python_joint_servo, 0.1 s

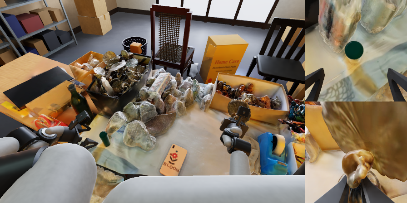R joints 25 -6 17 -109 2 19 2, 525 -329 83, 84 -34 -43, -42 -90 -10, 14. L joints 24 93 1 -112 42 -1 -37, 417 333 120, 37 -55 -75, -82 -57 1, 89. Torso joints 720. Base. Camera 65 61 695, 70 1 -72, 0 -100 -1
right.servo_j([0.435, -0.099, 0.292, -1.904, 0.037, 0.339, 0.043])
right.gripper.move(0.014)
left.servo_j([0.413, 1.627, 0.011, -1.960, 0.740, -0.015, -0.639])
left.gripper.move(0.089)
torso.move(0.720)
base.move(0.000, 0.000, 0.000)

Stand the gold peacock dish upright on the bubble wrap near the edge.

right.servo_j([0.461, -0.071, 0.290, -1.962, 0.056, 0.356, 0.008])
right.gripper.move(0.000)
left.gripper.move(0.090)
